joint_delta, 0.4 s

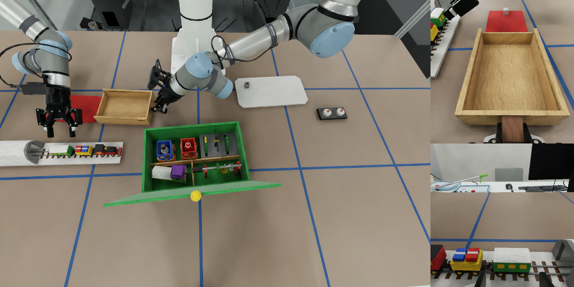R joints 18 -103 95 -25 43 73, 462 -505 61, 87 -1 -50, -1 -100 0, 73. L joints -18 -144 -62 -149 -110 5, 321 -185 37, -5 -64 -76, -100 7 0, 27. Camera 804 7 707, -41 7 -91, 6 100 5

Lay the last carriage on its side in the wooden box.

R523524469520519483501 L500500500500500500473
